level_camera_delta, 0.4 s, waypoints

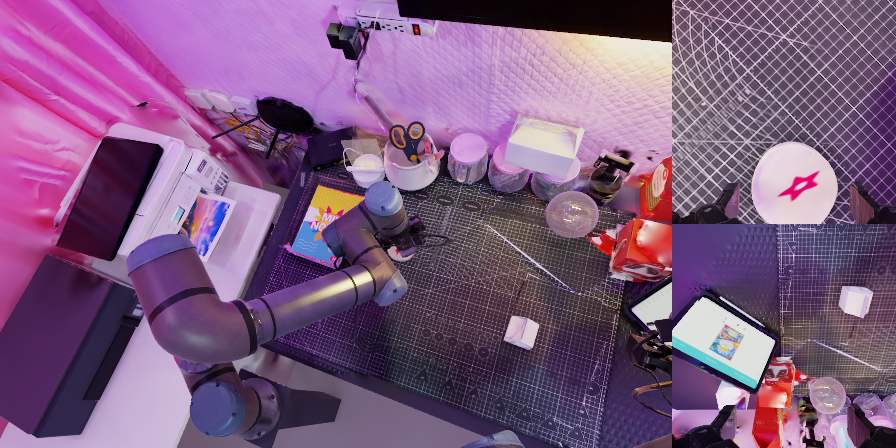R 319 791 77, 17 88 44, -93 0 37, 88. L -122 1171 408, 0 100 0, -91 0 -42, 88. Camera 1210, -23 90 37, 97 25 0

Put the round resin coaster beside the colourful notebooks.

L499524499501500501500
